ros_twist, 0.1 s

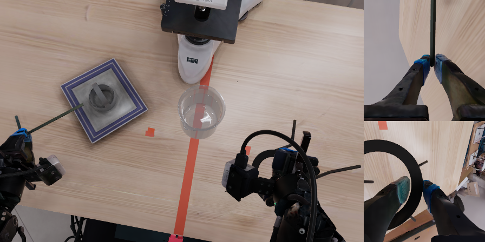R 248 -154 201, 60 -3 -80, 80 -1 60, 15. L 234 342 76, 90 16 -41, -37 -22 -90, 5. Camera 130 -3 815, 24 4 -97, 17 -99 0

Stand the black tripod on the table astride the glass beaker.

right_twist: {linear: {x: 0.013, y: 0.021, z: 0.045}, angular: {x: 0.53, y: 0.16, z: -0.42}}
right_gripper: {position: 0.000}
left_twist: {linear: {x: 0.000, y: 0.000, z: 0.000}, angular: {x: 0.00, y: 0.00, z: 0.00}}
left_gripper: {position: 0.000}
